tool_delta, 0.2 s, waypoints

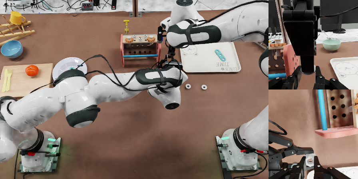R 190 891 665, -3 100 -2, 8 2 100, 20. L 188 915 659, 7 22 97, 100 4 -9, 32. Camera 1049, -2 90 44, 100 2 0

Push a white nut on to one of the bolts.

R500500500500500500485 L500500500500500500468
